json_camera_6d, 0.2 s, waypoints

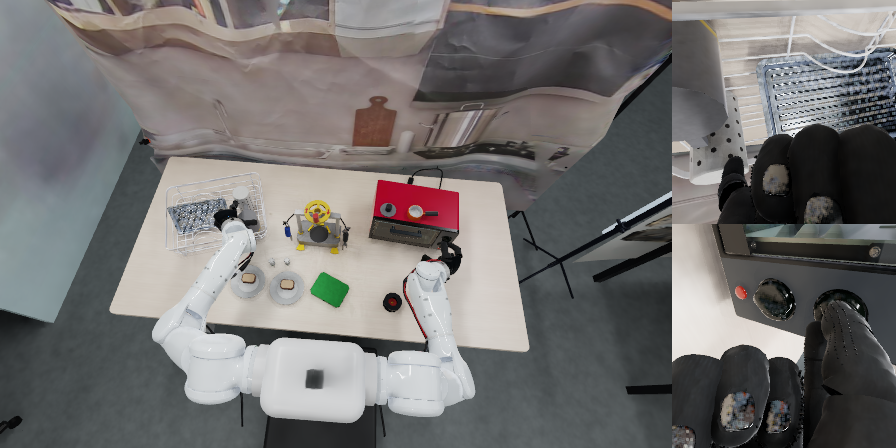R 428 68 1284, 8 -92 38, -71 -32 -63, 3, tips 6 -150 185, 10 -157 177, -4 -127 90, 6 -125 86, 10 -126 69. L -387 -5 1329, 17 28 95, -73 -61 31, 91, tips -76 100 183, -70 219 183, -11 134 94, -1 132 79, 10 126 67. Camera 1305, 1 -46 -89
{"right": {"position": [0.428, 0.068, 1.284], "rotation": [-0.699, 0.214, 0.682, -0.710, -0.319, -0.627], "gripper": 0.003, "thumb": [0.006, -0.150, 0.185], "index": [0.010, -0.157, 0.177], "middle": [-0.004, -0.127, 0.090], "ring": [0.006, -0.125, 0.086], "little": [0.010, -0.126, 0.069]}, "left": {"position": [-0.387, -0.005, 1.329], "rotation": [-0.661, 0.743, -0.104, -0.732, -0.607, 0.309], "gripper": 0.091, "thumb": [-0.076, 0.100, 0.183], "index": [-0.070, 0.219, 0.183], "middle": [-0.011, 0.134, 0.094], "ring": [-0.001, 0.132, 0.079], "little": [0.010, 0.126, 0.067]}}

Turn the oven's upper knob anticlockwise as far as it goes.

{"right": {"position": [0.425, 0.067, 1.283], "rotation": [-0.470, 0.337, 0.816, -0.881, -0.237, -0.409], "gripper": 0.000, "thumb": [0.006, -0.150, 0.185], "index": [0.009, -0.158, 0.178], "middle": [-0.004, -0.127, 0.090], "ring": [0.006, -0.125, 0.086], "little": [0.010, -0.126, 0.069]}, "left": {"position": [-0.387, -0.006, 1.329], "rotation": [-0.660, 0.744, -0.102, -0.732, -0.607, 0.310], "gripper": 0.091, "thumb": [-0.076, 0.100, 0.183], "index": [-0.070, 0.219, 0.183], "middle": [-0.011, 0.134, 0.094], "ring": [-0.001, 0.132, 0.079], "little": [0.010, 0.126, 0.067]}}
